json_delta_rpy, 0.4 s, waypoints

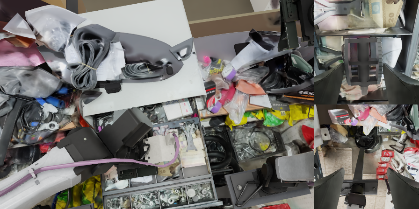R 272 -362 1445, 44 -1 -90, -1 -100 1, 68. L 129 48 1247, 2 -40 -91, -100 6 -5, 62. Camera 1 -9 1916, 37 -4 -93, -19 -98 -4

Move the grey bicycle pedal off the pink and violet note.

{"right": {"position": {"x": 0.1, "y": 0.0, "z": 0.1}, "grip": 0.79}, "left": {"position": {"x": -1.8, "y": 1.6, "z": 22.8}, "rotation": {"roll": -0.1, "pitch": 0.1, "yaw": 0.3}, "grip": 0.46}}
